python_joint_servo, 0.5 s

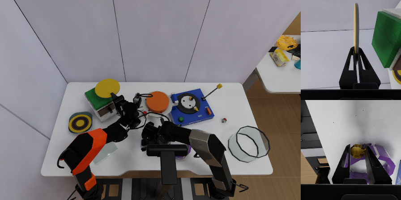R joints 62 119 -99 68 -3 -26, 169 -24 61, 1 2 -100, 100 -3 1, 24. L joints -44 99 -57 -42 78 86, 383 216 246, 81 59 -7, -6 -4 -100, 5. Camera -81 49 943, 53 -2 -85, -1 -100 2
right.servo_j([1.088, 2.070, -1.734, 1.179, -0.054, -0.449])
right.gripper.move(0.024)
left.servo_j([-0.767, 1.723, -0.990, -0.735, 1.355, 1.500])
left.gripper.move(0.005)

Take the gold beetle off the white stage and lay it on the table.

right.servo_j([1.098, 2.075, -1.648, 1.086, -0.053, -0.459])
right.gripper.move(0.000)
left.gripper.move(0.000)
